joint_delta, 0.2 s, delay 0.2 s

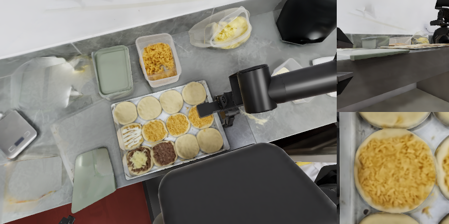R joints 95 -125 -66 -134 -46 70 20, 292 -211 0, 0 2 -100, 100 0 0, 92. L joints 59 36 37 -75 -110 -52 85, 61 462 6, 76 -63 -13, -10 8 -99, 38. Camera 163 53 754, 25 -7 -97, -27 -96 0

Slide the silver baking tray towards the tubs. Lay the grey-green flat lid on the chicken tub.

R448546537455549477539447 L498480504463516489457502
